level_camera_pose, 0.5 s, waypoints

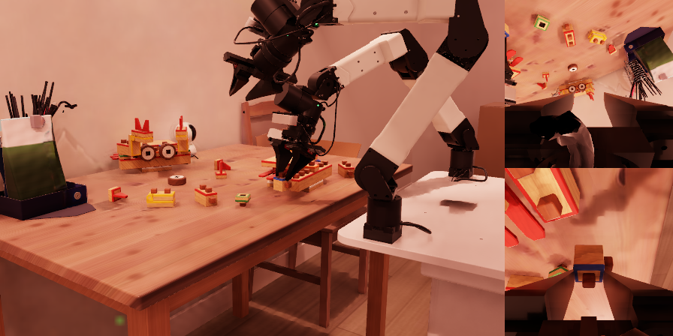R 76 262 1142, -38 87 -32, 65 0 -76, 31. L -23 62 1019, -55 64 53, -82 -29 -50, 40. Camera 334, 0 21 98, 100 0 0
R519565536462587468565500424031 L494515505445564553418471450040

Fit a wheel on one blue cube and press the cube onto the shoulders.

R535538564462588473558500419019
